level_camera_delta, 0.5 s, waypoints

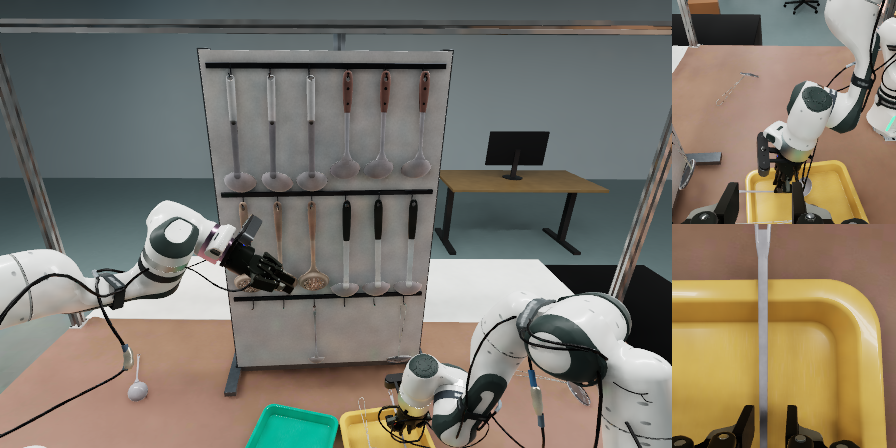R 212 1019 810, -2 96 26, 99 -1 14, 25. L -115 497 801, 84 54 0, 0 0 -100, 37. Camera 1057, 0 38 92, 100 0 0

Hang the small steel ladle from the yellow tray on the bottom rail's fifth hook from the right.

R493515509500499502501 L500500500500500500501
